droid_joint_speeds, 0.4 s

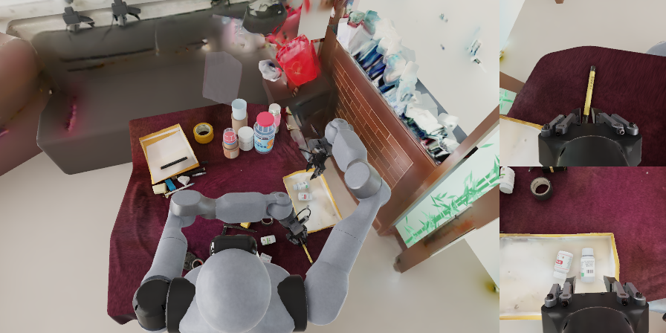R joints 44 59 -115 48 52 17 -73, 597 -330 114, -6 23 -97, 97 23 0, 48. L joints 172 92 -113 -78 -7 10 56, 295 -282 14, -25 -41 -88, -47 84 -26, 20. Camera -128 -25 1313, 54 -2 -84, -3 -100 0

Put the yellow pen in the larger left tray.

[0.00, 0.00, 0.00, 0.00, 0.00, 0.00, 0.00, 0.46, 0.00, 0.00, 0.02, 0.00, -0.01, 0.00, -0.02, 0.90]
